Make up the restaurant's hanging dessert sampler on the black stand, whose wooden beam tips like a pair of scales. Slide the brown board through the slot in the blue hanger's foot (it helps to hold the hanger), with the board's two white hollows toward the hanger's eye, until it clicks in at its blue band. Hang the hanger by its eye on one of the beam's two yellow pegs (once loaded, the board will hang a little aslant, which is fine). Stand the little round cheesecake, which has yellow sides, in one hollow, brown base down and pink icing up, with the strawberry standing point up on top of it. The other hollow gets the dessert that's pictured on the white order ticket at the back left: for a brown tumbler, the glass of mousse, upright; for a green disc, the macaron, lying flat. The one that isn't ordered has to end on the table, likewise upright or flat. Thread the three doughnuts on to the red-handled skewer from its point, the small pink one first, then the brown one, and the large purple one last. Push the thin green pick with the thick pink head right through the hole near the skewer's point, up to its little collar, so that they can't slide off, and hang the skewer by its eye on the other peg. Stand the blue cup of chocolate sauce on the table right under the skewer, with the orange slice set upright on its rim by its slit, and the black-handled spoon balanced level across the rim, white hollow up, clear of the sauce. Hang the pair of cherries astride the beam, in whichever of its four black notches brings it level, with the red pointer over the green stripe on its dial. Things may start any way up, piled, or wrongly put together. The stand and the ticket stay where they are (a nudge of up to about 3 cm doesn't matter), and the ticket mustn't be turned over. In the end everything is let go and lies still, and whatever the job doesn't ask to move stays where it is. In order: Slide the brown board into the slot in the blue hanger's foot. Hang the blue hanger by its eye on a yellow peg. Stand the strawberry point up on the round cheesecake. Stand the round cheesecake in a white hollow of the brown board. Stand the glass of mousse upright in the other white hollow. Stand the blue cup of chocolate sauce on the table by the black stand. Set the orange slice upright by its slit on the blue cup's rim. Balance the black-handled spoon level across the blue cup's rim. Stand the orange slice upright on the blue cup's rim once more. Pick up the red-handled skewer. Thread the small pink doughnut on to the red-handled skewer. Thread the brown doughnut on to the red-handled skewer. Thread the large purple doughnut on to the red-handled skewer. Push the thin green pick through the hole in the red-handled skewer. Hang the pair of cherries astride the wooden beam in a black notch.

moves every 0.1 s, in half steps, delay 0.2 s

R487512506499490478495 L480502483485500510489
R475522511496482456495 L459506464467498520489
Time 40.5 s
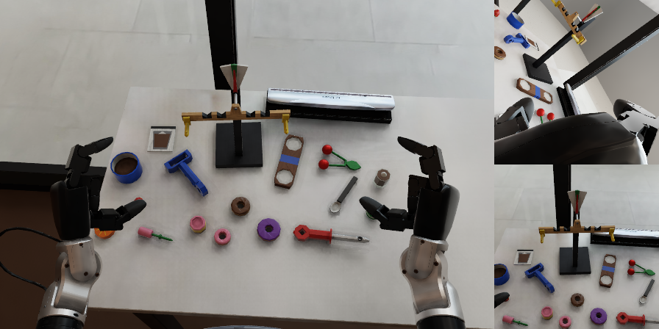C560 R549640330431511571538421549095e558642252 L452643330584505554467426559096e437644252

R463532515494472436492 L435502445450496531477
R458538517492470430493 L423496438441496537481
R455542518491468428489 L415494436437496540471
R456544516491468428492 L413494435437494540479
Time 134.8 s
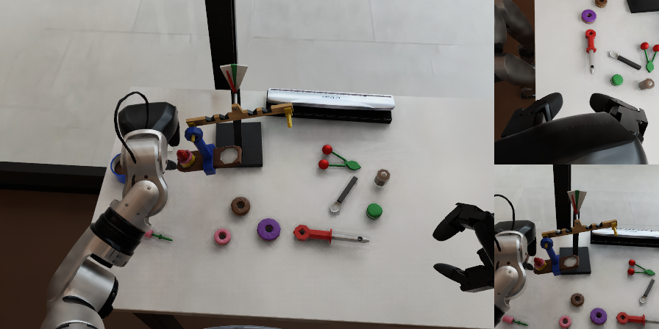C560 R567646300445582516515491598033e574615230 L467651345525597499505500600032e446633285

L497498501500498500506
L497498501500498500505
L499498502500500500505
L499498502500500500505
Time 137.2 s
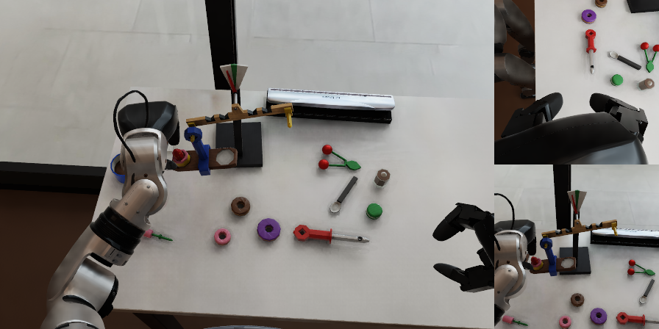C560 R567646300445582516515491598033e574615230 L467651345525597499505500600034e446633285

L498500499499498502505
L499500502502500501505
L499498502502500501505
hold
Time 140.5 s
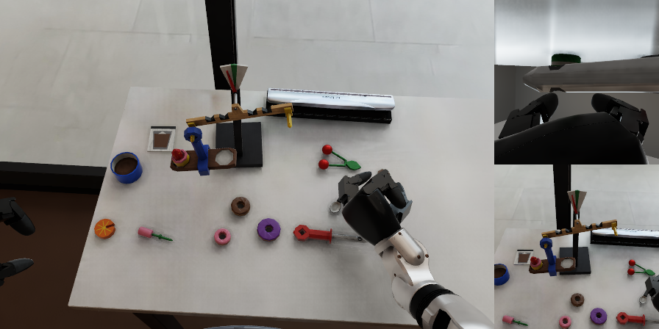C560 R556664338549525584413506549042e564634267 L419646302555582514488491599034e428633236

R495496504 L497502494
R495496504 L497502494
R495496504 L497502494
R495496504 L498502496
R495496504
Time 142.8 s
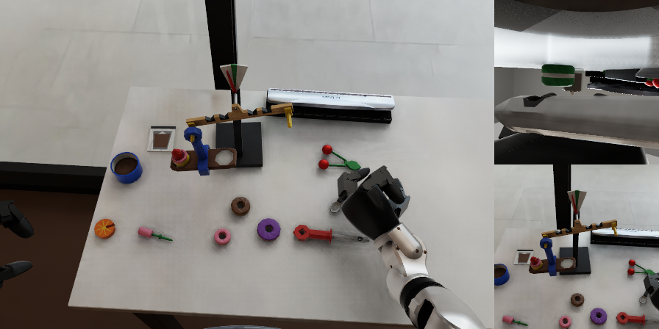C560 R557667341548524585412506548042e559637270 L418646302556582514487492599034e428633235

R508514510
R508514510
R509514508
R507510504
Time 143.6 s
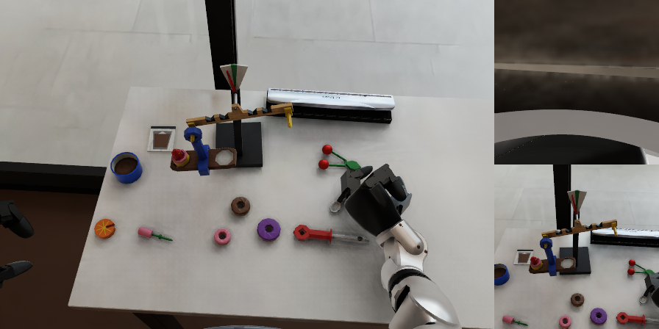C560 R559670344548524584413506548042e553638274 L418646302556582514487492599034e428633235

R496502500
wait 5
R497502501500500500485
R497504501500500500485
R500502500499500497461
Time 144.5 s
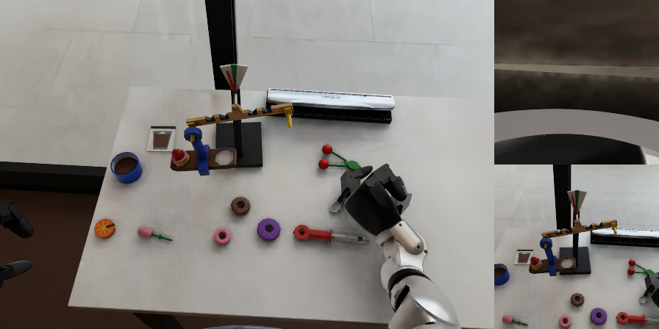C560 R559670344548524584413505548042e552638275 L418646302556582514487492599034e428633235

R503500499501500498466
R504498500501500498479
R500500500501500498479
R504498500500500500479
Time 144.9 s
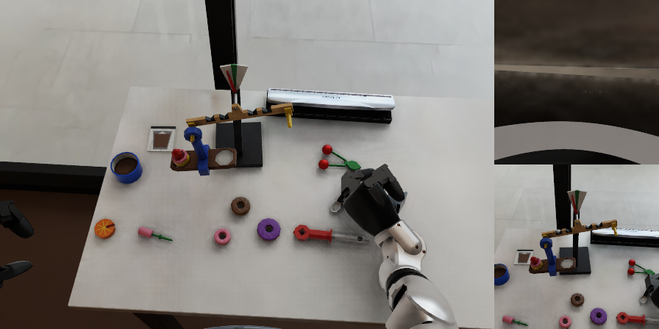C560 R558670344548525584413505548026e552639275 L418646302556582514487492599034e428633235

hold
hold
hold
hold
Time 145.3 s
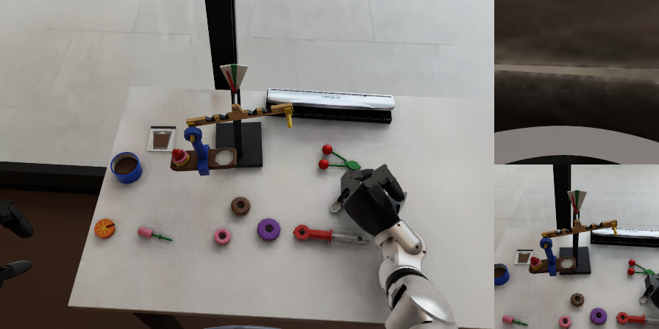C560 R558670344548525584412505548026e552638275 L418646302556582514487492599034e428633235

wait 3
R498474499
R498450499
R460434497499484497490
R415438499498470499490
R392440494496458495490
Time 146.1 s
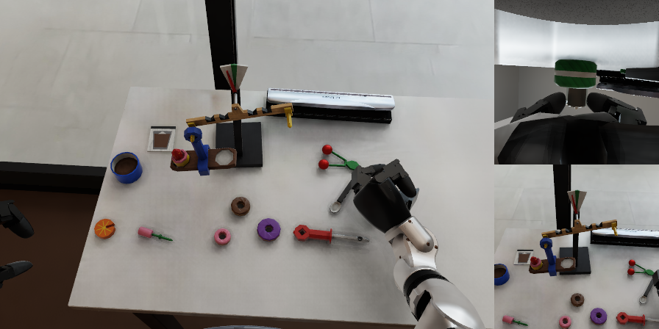C560 R562666344551523583414507551026e558636272 L418646302556582514487492599034e428633235

R380440492494452494490e532442521
R371440491495450492490e522440534
R372448485492450493490
R374464482490450494490
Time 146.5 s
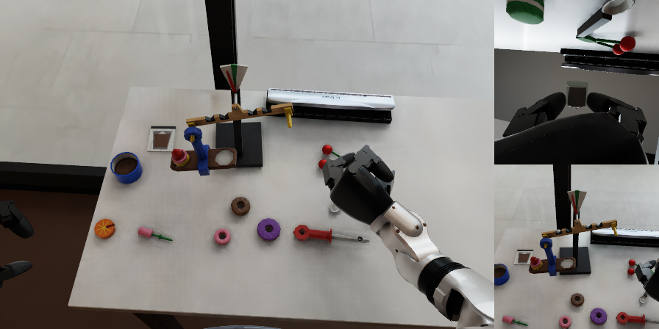C560 R544652344529523593404511528025e567626272 L418646302556582514487492599034e428633235

R374462486492448490490
R370466488494446490490
R368472487494444490490
R370480488494444490490e451474559
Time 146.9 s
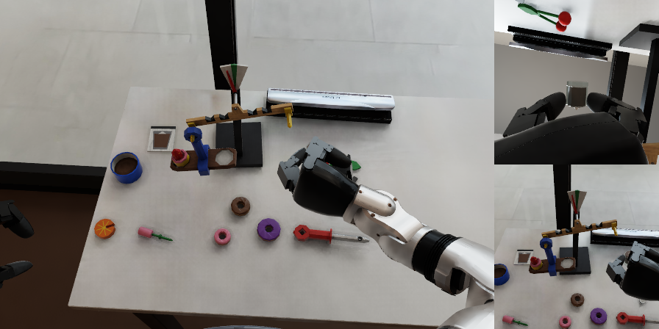C560 R522645342502527596401516497025e567619279 L418646302556582514487492599034e428633235

R372484489494446490490e440472562
R391494496493456491490
R408500499493462491490
R441502521498478496490
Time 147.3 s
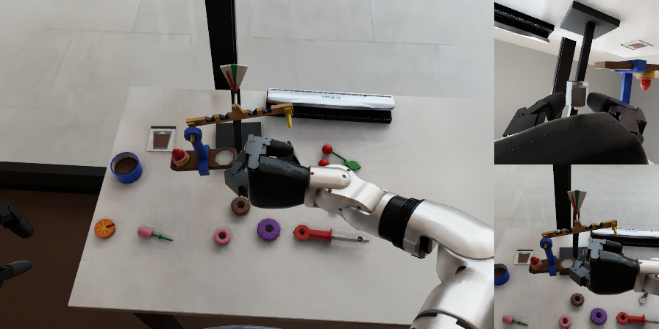C560 R501640340473529592408521466025e560615288 L418646302556582514487492599034e428633235

R462502538501490498490
R485500533
R494490522
R500484512
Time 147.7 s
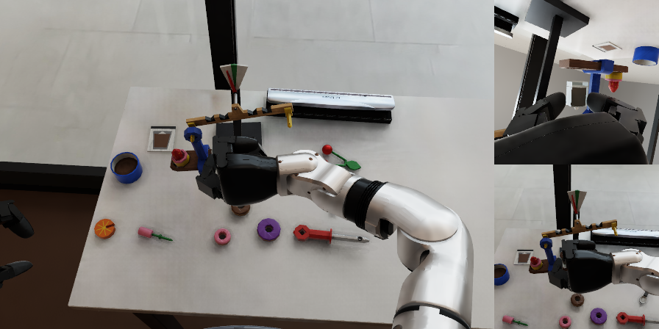C560 R487643341459535584417522450025e549615294 L418646302556582514487492599034e428633235

R497484510
R493482508
R495482509
R494482506
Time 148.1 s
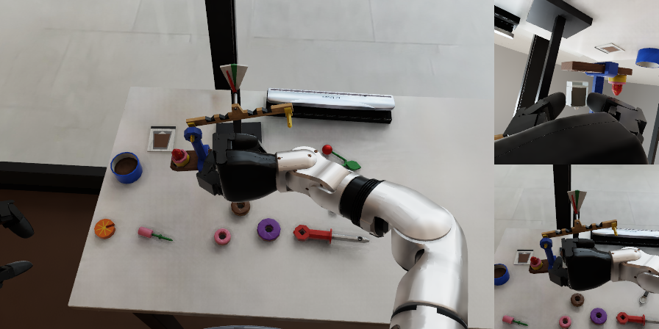C560 R488644342459535584416523450025e548616294 L418646302556582514487492599034e428633235

R494484506
R494482506
R494482506
R494484506
R494484506
R494484506
R494484506
R494484506
R494484506
R496484507
R497490505
R498494503
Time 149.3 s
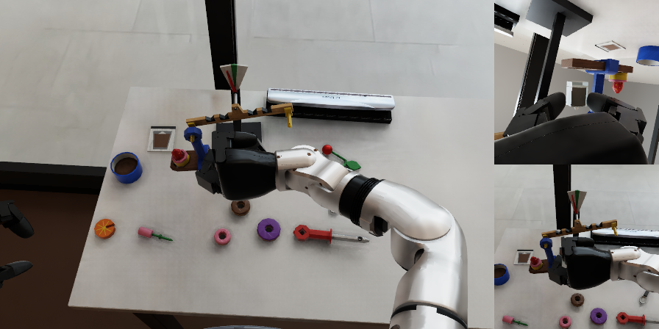C560 R487643342459534584416523450025e548616294 L418646302556582514487492599034e428633235

R499496502
hold
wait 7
R499508502
R499514502
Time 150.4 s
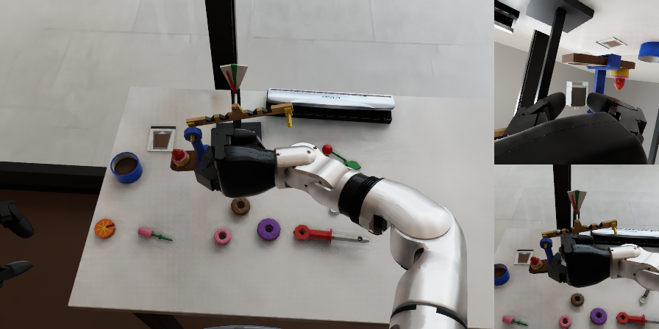C560 R487642343459533585416522451025e547615294 L418646302556582514487492599034e428633235

R499518502
R503522499
R501524498
R501526498
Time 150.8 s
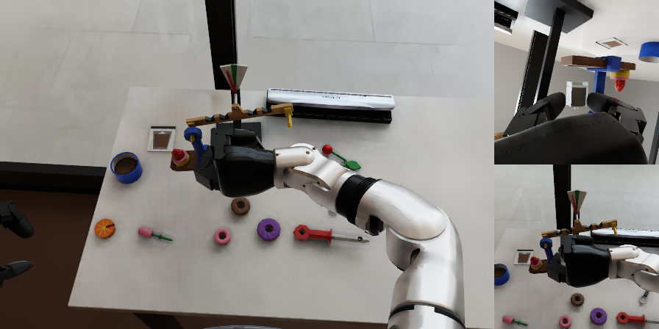C560 R487643344459533585416522451025e546616295 L418646302556582514487492599034e428633235

R501522498
R502516497e496496502
R502510497e498492503
R500510496
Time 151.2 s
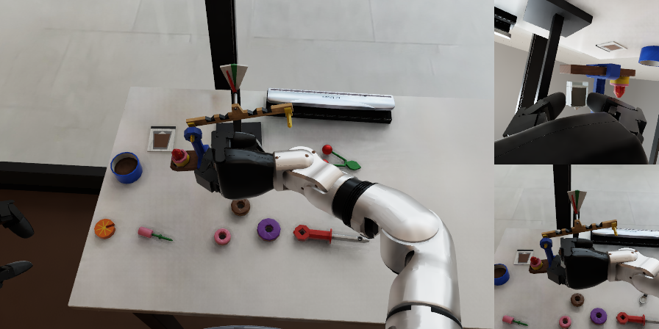C560 R487645344459532585416522451025e545618294 L418646302556582514487492599034e428633235

R502508497
R502506497
R501506498
R501506498
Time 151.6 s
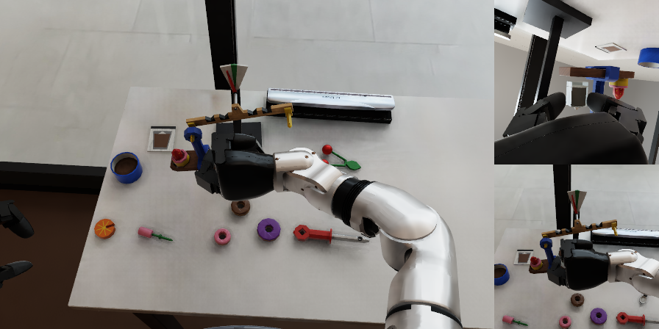C560 R487646344459533585416522451025e545617295 L418646302556582514487492599034e428633235

R501506498
R501506498
R501506498
R501506498
R499506497
R500506496
R499504497
R501504498
R501504498
R501504498
R501504498
R501504498
R501504498
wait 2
